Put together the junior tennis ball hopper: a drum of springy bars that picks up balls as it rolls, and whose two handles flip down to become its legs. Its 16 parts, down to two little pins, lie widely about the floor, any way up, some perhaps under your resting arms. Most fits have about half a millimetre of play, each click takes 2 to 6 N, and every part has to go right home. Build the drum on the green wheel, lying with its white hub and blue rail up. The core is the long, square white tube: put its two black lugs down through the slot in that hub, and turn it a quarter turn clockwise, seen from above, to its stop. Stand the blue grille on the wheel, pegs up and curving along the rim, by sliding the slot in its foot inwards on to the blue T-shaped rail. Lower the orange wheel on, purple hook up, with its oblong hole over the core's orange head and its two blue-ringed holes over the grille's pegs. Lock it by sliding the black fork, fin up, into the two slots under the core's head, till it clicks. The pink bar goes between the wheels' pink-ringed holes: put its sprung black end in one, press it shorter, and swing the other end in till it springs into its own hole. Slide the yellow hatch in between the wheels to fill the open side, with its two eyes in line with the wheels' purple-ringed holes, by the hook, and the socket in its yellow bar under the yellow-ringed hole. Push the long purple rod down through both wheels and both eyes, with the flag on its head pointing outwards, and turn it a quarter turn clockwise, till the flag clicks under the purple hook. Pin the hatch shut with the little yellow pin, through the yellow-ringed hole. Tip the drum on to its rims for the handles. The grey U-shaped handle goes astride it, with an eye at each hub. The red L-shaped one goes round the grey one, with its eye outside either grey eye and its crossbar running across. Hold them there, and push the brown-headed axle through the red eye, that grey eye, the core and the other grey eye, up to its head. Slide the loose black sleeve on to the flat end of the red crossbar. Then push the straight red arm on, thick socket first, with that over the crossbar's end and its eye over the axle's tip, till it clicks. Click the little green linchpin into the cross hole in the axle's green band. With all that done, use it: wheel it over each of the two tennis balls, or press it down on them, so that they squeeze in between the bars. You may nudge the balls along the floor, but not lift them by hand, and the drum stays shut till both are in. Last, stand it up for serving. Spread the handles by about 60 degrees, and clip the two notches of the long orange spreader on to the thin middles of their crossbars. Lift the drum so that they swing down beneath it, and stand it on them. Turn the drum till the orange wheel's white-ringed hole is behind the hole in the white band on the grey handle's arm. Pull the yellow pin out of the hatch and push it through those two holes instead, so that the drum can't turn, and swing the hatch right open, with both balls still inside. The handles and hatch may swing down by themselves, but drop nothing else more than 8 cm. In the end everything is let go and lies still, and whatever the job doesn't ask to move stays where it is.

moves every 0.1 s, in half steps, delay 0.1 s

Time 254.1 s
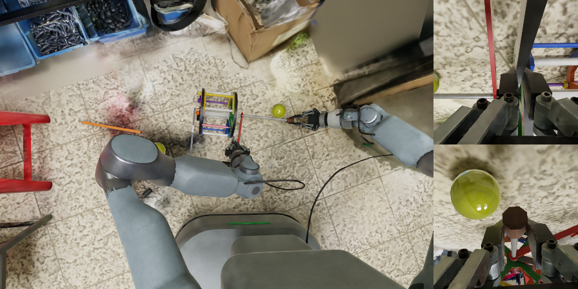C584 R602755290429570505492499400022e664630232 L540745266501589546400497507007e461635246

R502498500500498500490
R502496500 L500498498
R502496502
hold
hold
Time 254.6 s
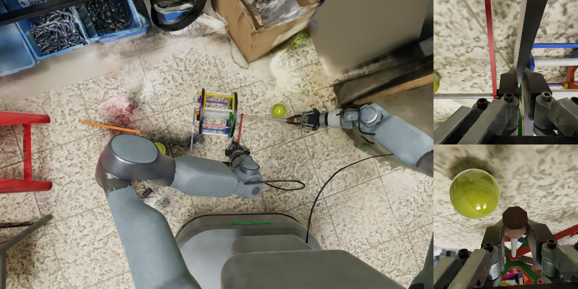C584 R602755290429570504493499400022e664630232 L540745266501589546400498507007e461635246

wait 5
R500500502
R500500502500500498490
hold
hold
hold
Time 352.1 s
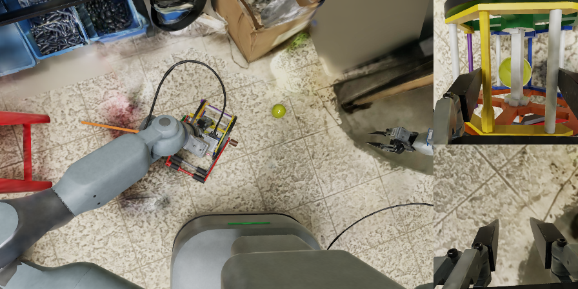C584 R667720269459590515533499595033e691604182 L517718273540591512457530415068e422607216

L572496528513506493490
L570496528513506493490
L572498528513506493490e526534528
L574496528513506491490e526536526
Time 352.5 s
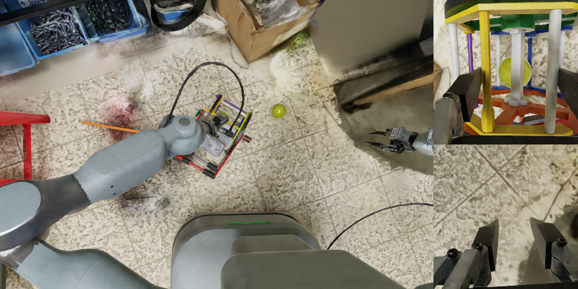C584 R667720269459590515533499595033e691604182 L529718276544589516455537419068e426611223

L574496528513504491490
L574496530513504491490
L572496528511506491490
L572494530513506493490
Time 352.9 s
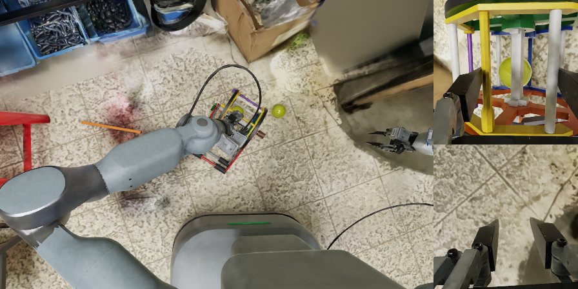C584 R667720269459590515533499595033e691604182 L542719281549585521454545423068e432617229

L574494530513504493490
L576492528513504491490e536536523
L574494528513506491490e536538521
L576494530513504491490
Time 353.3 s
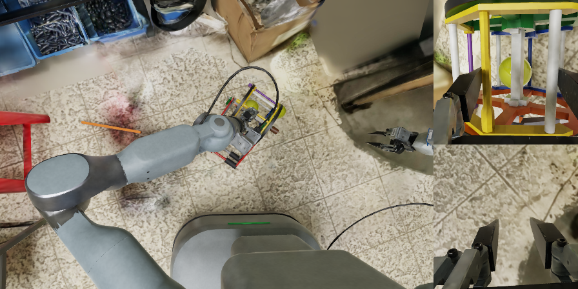C584 R667720269459590515533499595033e691604182 L556720285553581525453552429068e439623235

L574492530513504491490
L574492530513506491490
L572494530513506491490
L570492528513504491490
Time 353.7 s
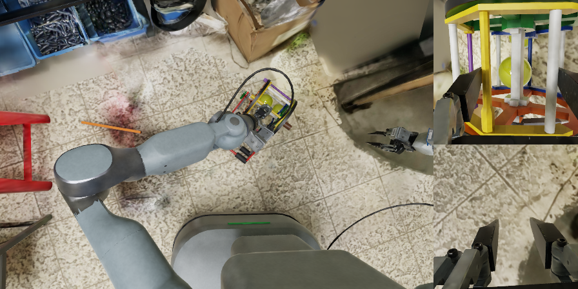C584 R667720269459590515533499595033e691604182 L569721290557577529453560435068e446628239

L549490520508502495490
L539490519506502495490
L538490521508502495490
L543488517508502495490
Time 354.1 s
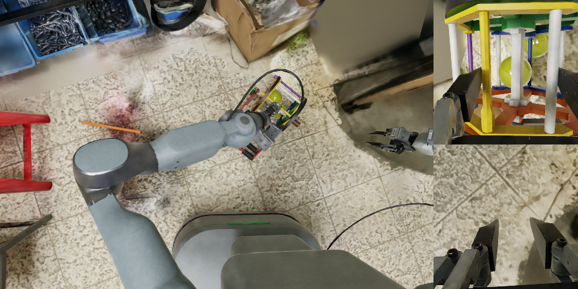C584 R667720269459590515533499595033e691604182 L577722293559574531454563438068e452632242

L537486515506502495490e520518504
L529488514506502495490e514516499
L525488514506502495490
L527486510506502495490
